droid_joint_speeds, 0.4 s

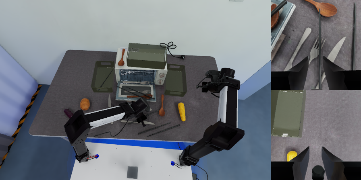R joints -20 96 93 -59 -10 -18, 390 -421 208, 49 0 -87, -2 -100 0, 24. L joints -54 102 68 -28 -2 11, 257 -40 69, 30 -37 -88, -88 -46 -10, 29. Camera -90 8 939, 52 0 -85, 4 -100 2

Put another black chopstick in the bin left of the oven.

[0.00, 0.00, 0.00, 0.00, 0.00, 0.00, 0.73, -0.08, 0.03, 0.00, 0.03, -0.03, -0.02, 0.66]
